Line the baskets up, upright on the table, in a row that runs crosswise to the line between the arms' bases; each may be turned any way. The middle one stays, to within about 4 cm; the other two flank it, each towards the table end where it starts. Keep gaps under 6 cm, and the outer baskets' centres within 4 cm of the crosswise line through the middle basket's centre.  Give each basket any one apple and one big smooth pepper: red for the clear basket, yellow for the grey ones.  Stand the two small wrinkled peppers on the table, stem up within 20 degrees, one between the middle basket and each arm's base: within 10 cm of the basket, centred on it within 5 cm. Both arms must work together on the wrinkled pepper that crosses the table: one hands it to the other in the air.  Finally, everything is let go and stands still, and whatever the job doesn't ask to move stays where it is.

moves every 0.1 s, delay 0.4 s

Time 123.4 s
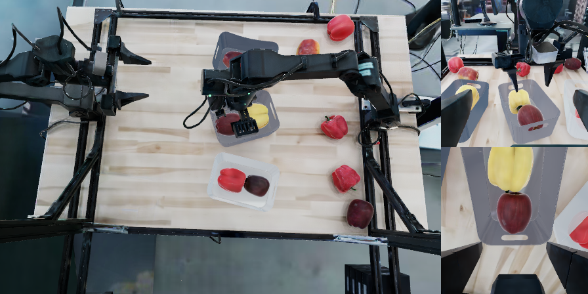C578 R506703318483598495526499404079 L457670330598517497497501400080

R501500498499499499500
R504500496499496499500
R510501492499491499500
R516502487498486498500
R521503483497482498500
R526504479497479498500
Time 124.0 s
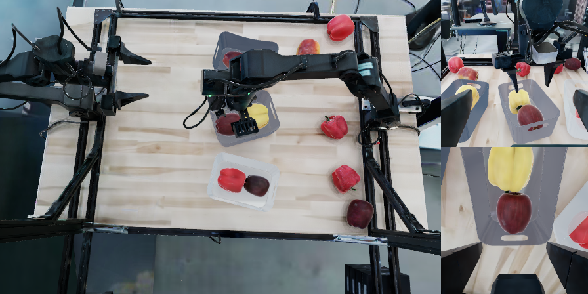C578 R507703318484599494527499404079 L457670330598517497497501400080

R531505478496476498500
R536506476495473499500
R541507475494470499500
R545509476493469499500
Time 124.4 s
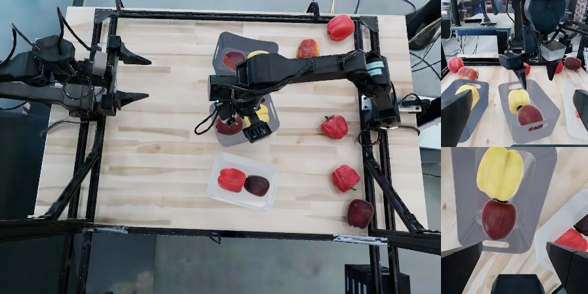C578 R513704312488599488546494411079 L457670330598517497497501400080

R548509477492469500500
R551510477491468501500
R553511479491468501500
R555512481490469502500
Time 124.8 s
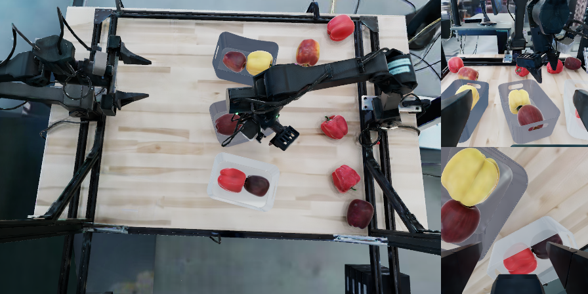C578 R528706302496597476576487436079 L457670330598517497497501400080

R554512484489470503500
R554513486489472503500
R552512488489474503500
R550513491489475503500
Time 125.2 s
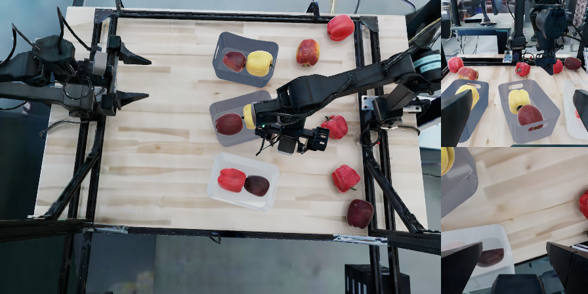C578 R549709293508593464596483476079 L457670330598517497497501400080

R545512493489478503500
R540511495490481504500
R534509497491485503500
R528507498493487503500
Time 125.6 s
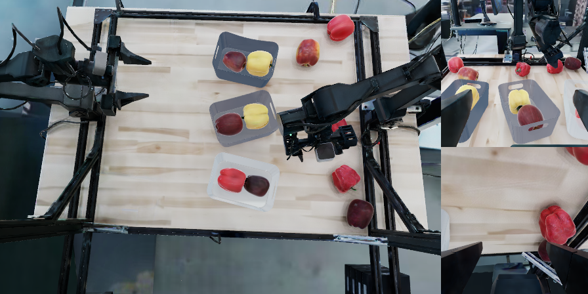C578 R570714287519587455598487516079 L457670330598517497497501400080

R520506498495491502500
R512504499497495501500
R505501499
hold
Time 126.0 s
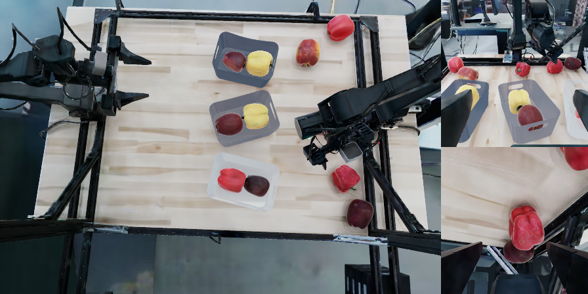C578 R585717285527581449591496541079 L457670330598517497497501400080

hold
hold
hold
R502505497
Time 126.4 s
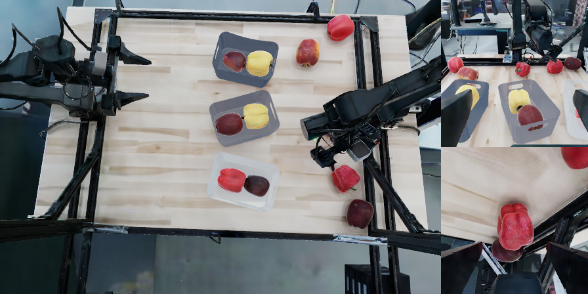C578 R589719284529580447588499547079 L457670330598517497497501400080

R503510494
R504512492
R503511492
R504510493
R503510493
R503508494499500500500
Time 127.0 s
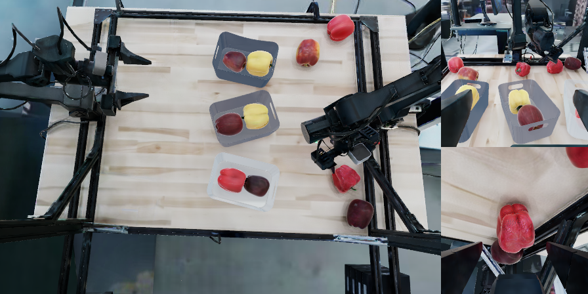C578 R590721283529580447588499547079 L457670330598517497497501400080

R502507495
R503507496
R502506496
R502506496
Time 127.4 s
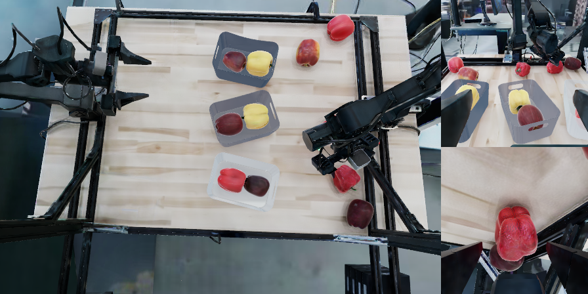C578 R592725280529580447588499547079 L457670330598517497497501400080

R502505496
R502505497
R501504497
R501504497
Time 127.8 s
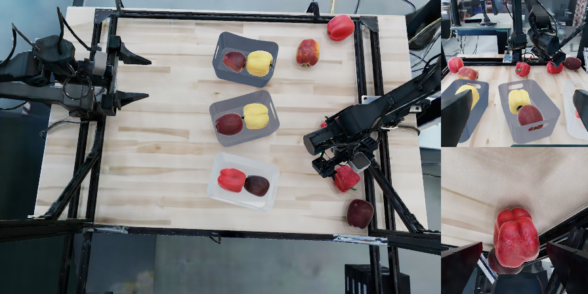C578 R593728278529580447588500547079 L457670330599517497497501400080

R501504497
R501504498
R502504498
R502504497
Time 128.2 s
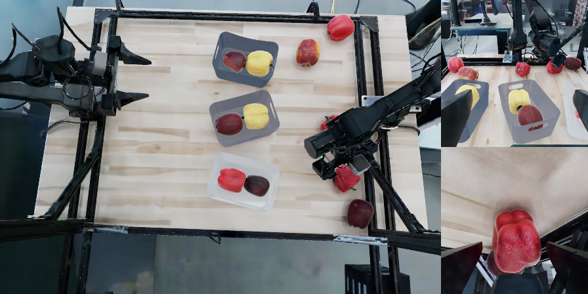C578 R593729277529580447588500547079 L457670330599517497497501400080

R502504497
R501504497
R501505498
R502504498
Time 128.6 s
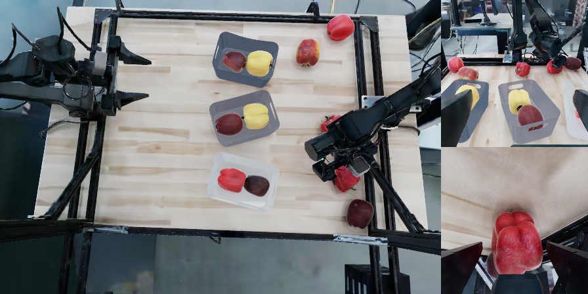C578 R594731276529580447588500547079 L457670330599517497497501400080

R501502499
hold
hold
hold
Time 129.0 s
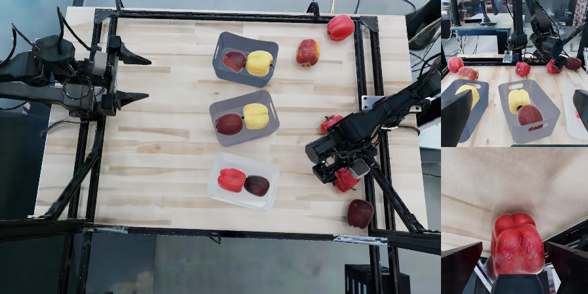C578 R594733275529580447588500547079 L457670330599517497497501400080

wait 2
R500500500500500500460
R500500500500500500460
R500500500500500500460
R500500500500500500460
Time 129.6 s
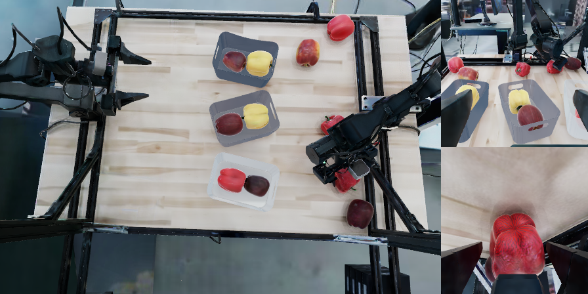C578 R595733275529580447588499547079 L457670330599517497497501400080

R500500500500500500460
R500500500500500500460
R500494500
R500488500
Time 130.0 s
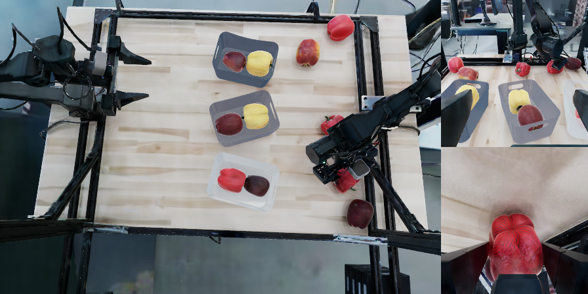C578 R595733275529580447588499547061 L457670330599517497497501400080

R500485500
R500485500
R500487500
R500486500
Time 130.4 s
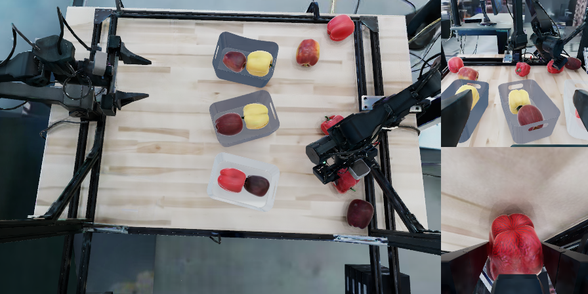C578 R594732275528580447588500547061 L457670330599517497497501400080

R500486500
R500485500
R500485500
R500487500
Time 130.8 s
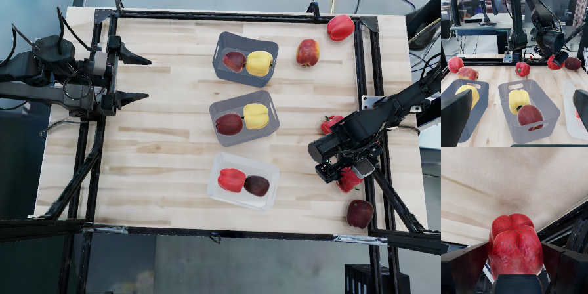C578 R594726275529580447588499547061 L457670330599517497497501400080

R500493500
R501498500
hold
hold
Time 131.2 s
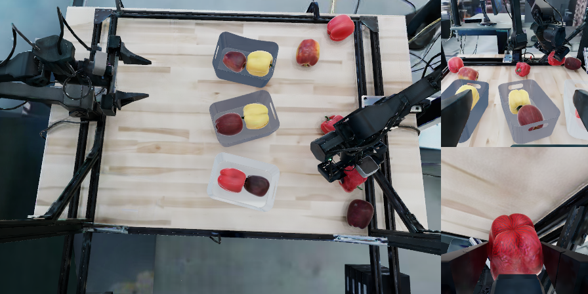C578 R594720275529580447588499547061 L457670330599517497497501400080

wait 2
R496498500499502499490
R487493500499507497490
R473486501498514494490
R459480503496520492490
R448475508495526490490
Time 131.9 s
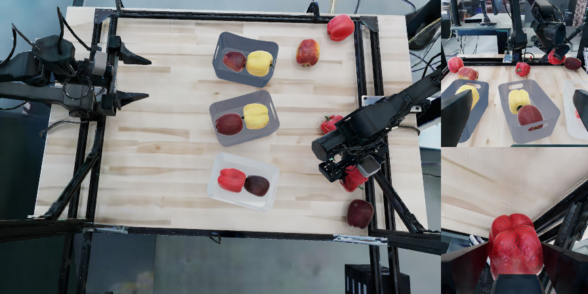C578 R594719275529580447588499547061 L457670330598517497497501400080

R440472516493530488490
R434470525492533487490
R432470536490534487490
R434471546489534487490
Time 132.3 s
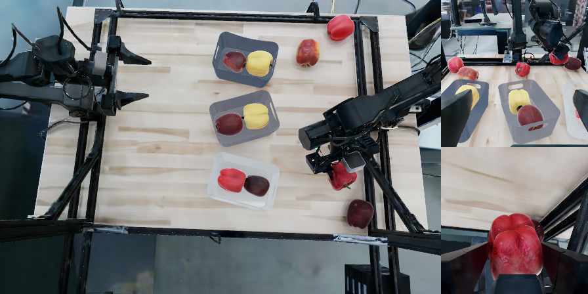C578 R582713276523575438596493527061 L457670330598517497497501400080

R439473554489533488490
R446475557489530490490
R457479557489527491490
R468483552490522493490
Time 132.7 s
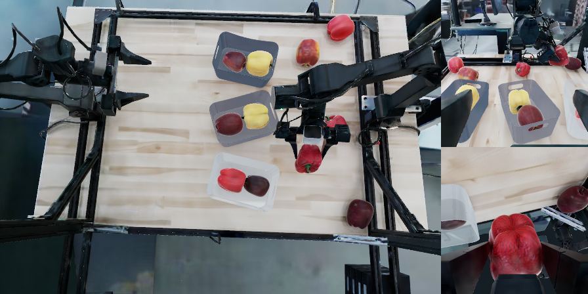C578 R556702288502564424596476483060 L457670330598517497497501400080

R478488541493517495490
R487493525495510497490
R495497510498504499490
R499499502
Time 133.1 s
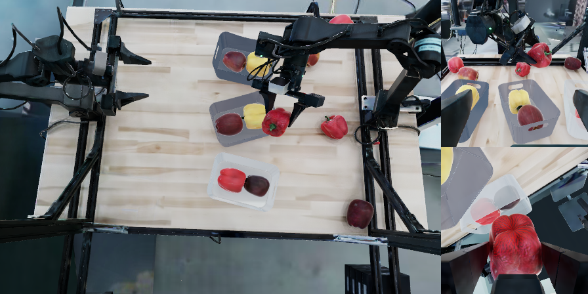C578 R536693311477553419578460452060 L457670330598517497497501400080

hold
hold
hold
L513502496502498503500
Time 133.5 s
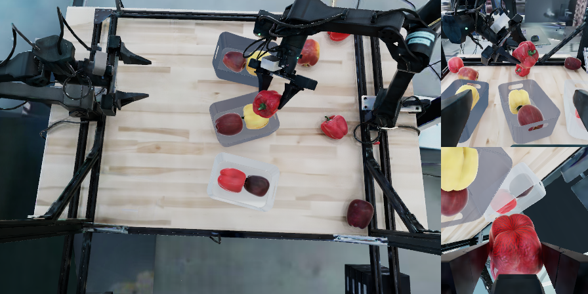C578 R531690320469550419569454445060 L457670330598517497497501400080

L526504491503496506500
L532505490506494508500
L532505491507494508500
L531506490508494510500
L531506490510494511500
L531505490511494511500
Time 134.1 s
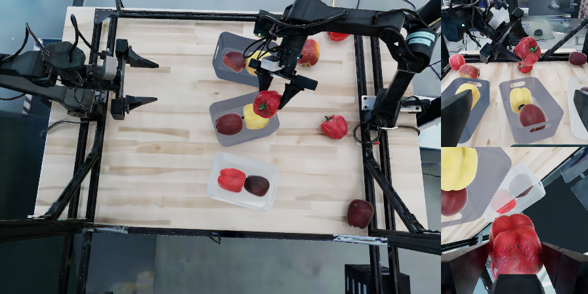C578 R531690320469550419569453445060 L463671327597522501500505400080

L531506491512494512500
L531506490514494512500
L531506491515495512500
L530506491515495511500
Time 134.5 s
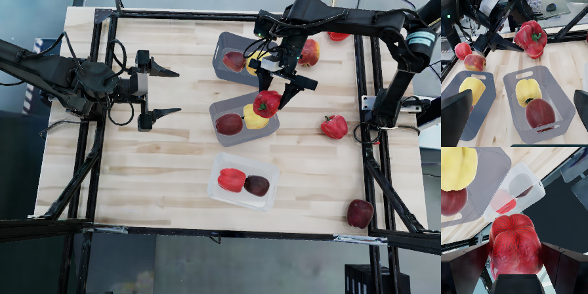C578 R531690320469550419569453445060 L476674322593536512506518402080

L529505491515496511500
L529505491516496510500
L530505491516497510500
L531505491516497510500
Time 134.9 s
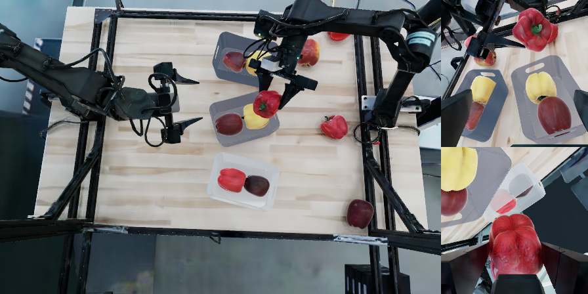C578 R531690320469550419569453445060 L488677318585545527509539408080

L531505490516497509500
L518504494510498505500
L516503496508499504500
L518503497508500504500
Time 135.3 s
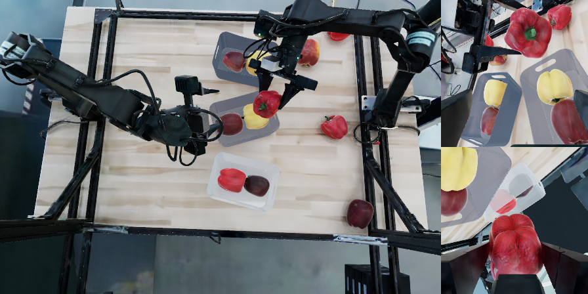C578 R531690320469550419569453445060 L500679314577548542507559420080

L519504496508499504500
L512503498505499503500
L509503500503500501500
L509503502502500501500
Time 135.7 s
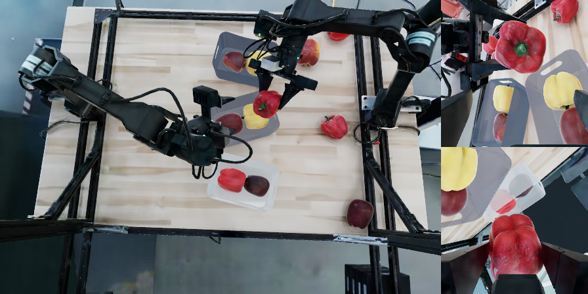C578 R531690320469550419569453445060 L508680311573547550503571430080

L509504502
L507503502502500501500
L506503502
L506502502
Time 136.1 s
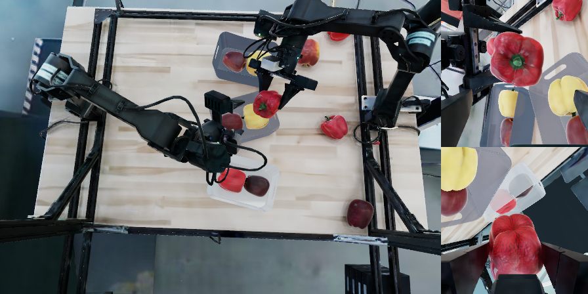C578 R531690320469550419569453445060 L514682310571545554501576435080

L505501502501499501500
L505502501
L505502500501500501500
L503502500
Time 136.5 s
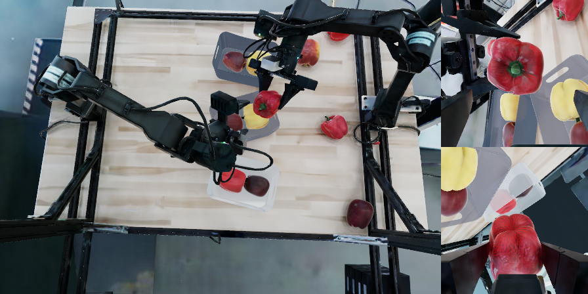C578 R531690320469550419569453445060 L516683311571545555500577437080

hold
hold
hold
hold
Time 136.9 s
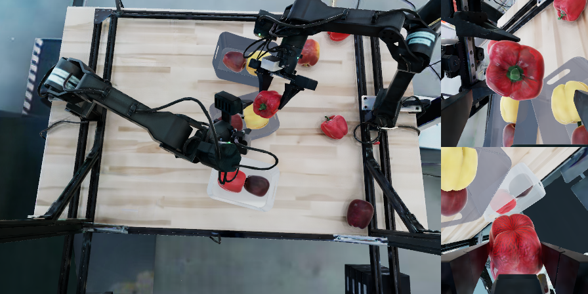C578 R531690320469550419569453445060 L518684311570545556500578437080

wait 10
L509503510
L519507520
L515504515
L513506511501500499500
L514507510
L515509513
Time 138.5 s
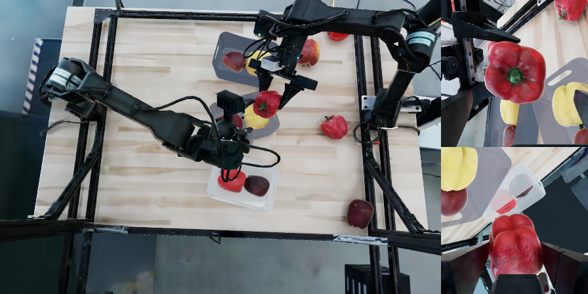C578 R531690320469550419569453445060 L521685313570545556500578437080

L508505507
L507504505
L508503506
L508503507
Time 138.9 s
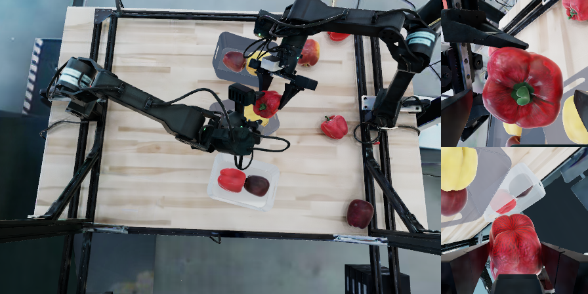C578 R531690320469550419569453445060 L527688319570544556500579438080

L506503505
L505502504
L504501503
L504502503
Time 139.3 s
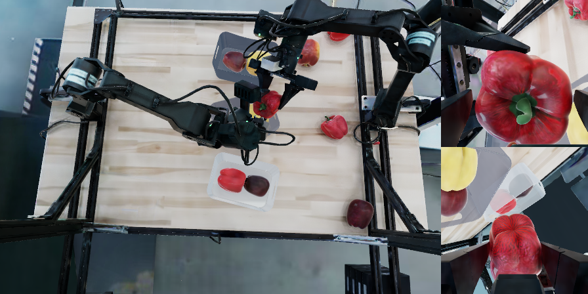C578 R531690320469550419569453445060 L530690321570544556500579438080

L504502504
L504501503
L503501503
hold
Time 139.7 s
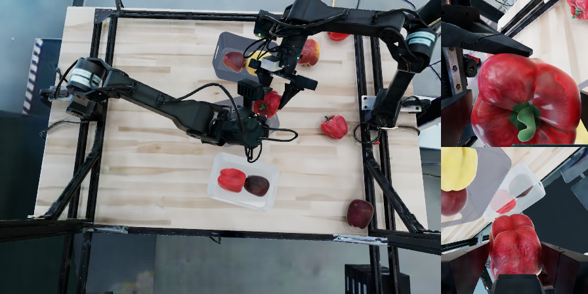C578 R531690320469550419569453445060 L532691323570544556500578438080

hold
hold
hold
L500499500500500500460
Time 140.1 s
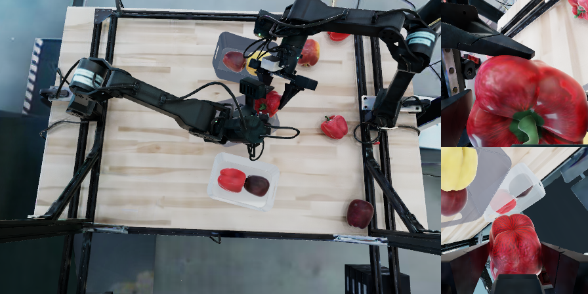C578 R531690320469550419569453445060 L533692324570544556500578438080

L500499500500500500460
L500500499500500500460
L501500500500500500460
L501499500500500500460
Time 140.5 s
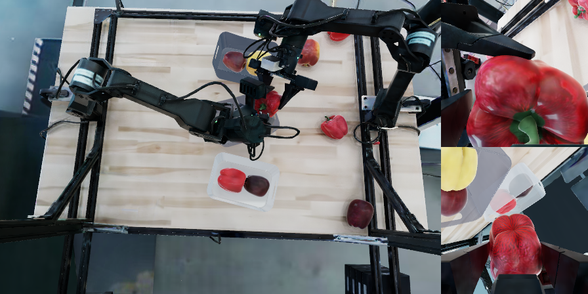C578 R531690320469550419569453445060 L533692324570544556500578438074

L500500500500500500460
hold
hold
hold
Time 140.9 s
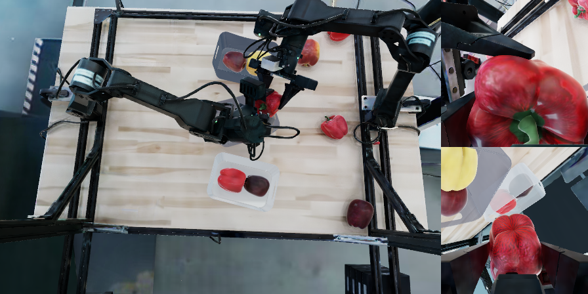C578 R532690320469550419569454445060 L533692324570544556500578438064

hold
hold
hold
hold
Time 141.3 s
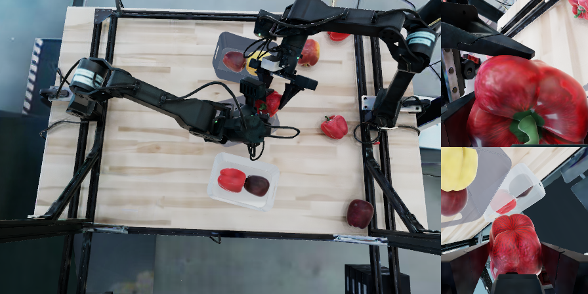C578 R532690320469550419569454445060 L533692324570544556500578438064

R500500500500500500522
R500501500500500500522
R500500500500500500519
hold
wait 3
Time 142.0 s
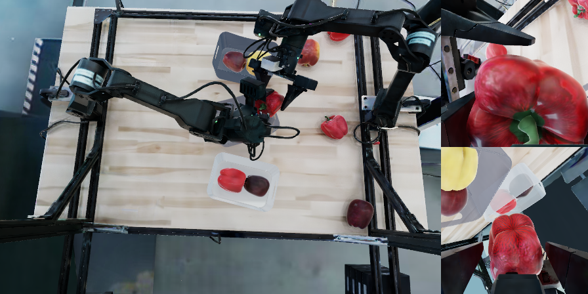C578 R531690320469550419569454445078 L533692324570544556500579438064

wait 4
L491498489
L482497478
L475497476498501503490
L472499480497502506490
L469504492496503509490
L467508499495504511490
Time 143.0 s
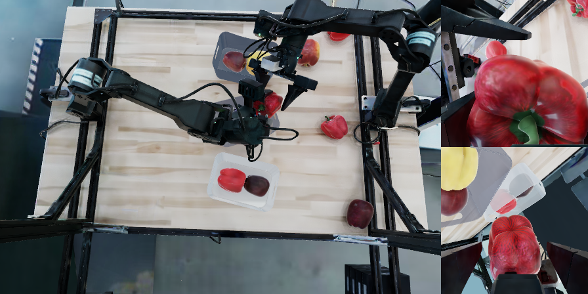C578 R531690320469550419569454445080 L531692322570544556500579438064

L467512504493505513490
L467513506492504514490
L468515506491504514490
L468515505491503515490
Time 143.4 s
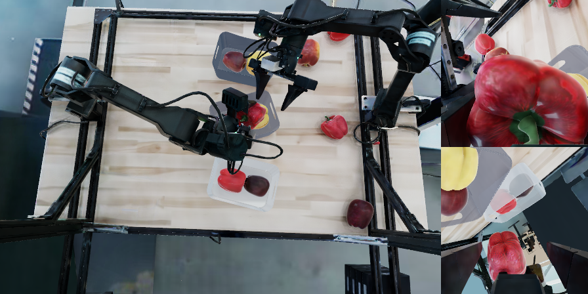C578 R531690320469550419569454445080 L519692316567553552490576436064

L468517504490503516490
L468516504489502516490
L468516504488502516490
L468517504488501516490
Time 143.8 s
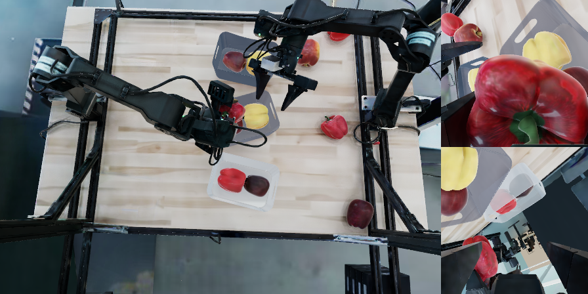C578 R531690320469550419569454445080 L506697318557571542472565429064

L469517504488500515490
L469517503488500515490
L470520503488499515490
L472522502488498514490
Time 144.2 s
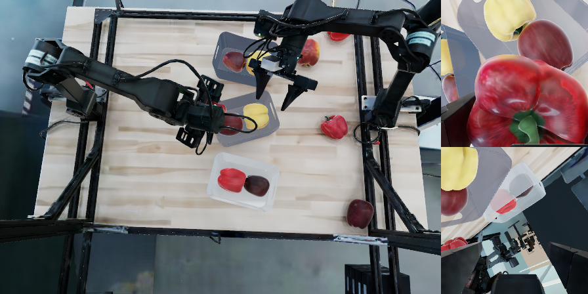C578 R531690320469550419569454445080 L493703321539587529458545421064

L477526502489498513490
L480529502490498512490
L489518501494499507490
L494517500495498505490
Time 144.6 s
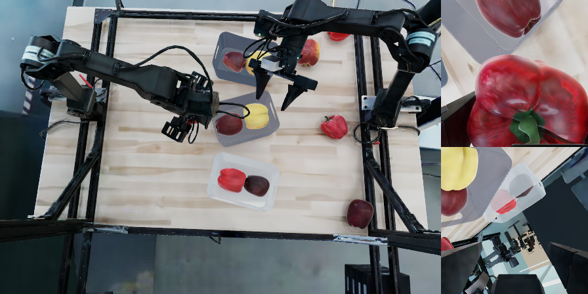C578 R531690320469550419569454445080 L480711323519597515452522415064

L496520499495498505490
L495521500495498506490
L498512500498499503490
L500509500
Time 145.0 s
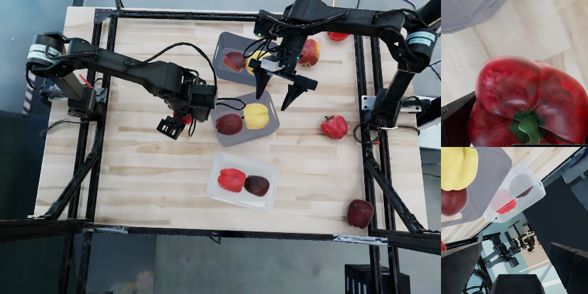C578 R531690320469550419569454445080 L474720324505600504452506412064

L500511500
L500511500
L500509500
L500507500
